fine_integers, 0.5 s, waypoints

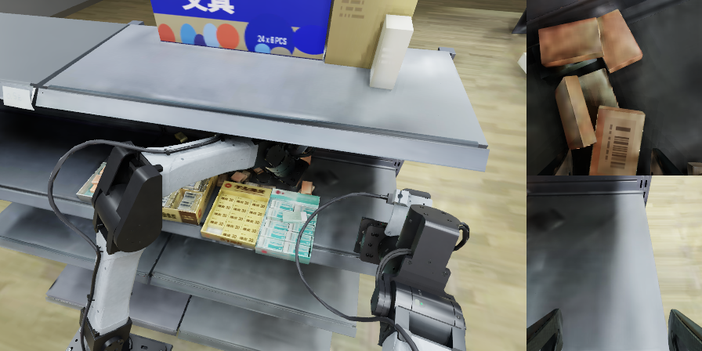R 277 -255 95, 86 -3 -51, -4 -100 0, 70. L 459 -45 17, 58 -16 -80, -36 -93 -7, 48. Camera -76 -99 557, 68 16 -72, 23 -97 0
27663,-25526,9483,27177,-522,15377,6952,45912,-4531,1710,28821,-5704,9779,4831

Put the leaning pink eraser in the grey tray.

27659,-25523,9482,27179,-521,15374,7013,45814,-4447,1493,28872,-5728,9707,4812
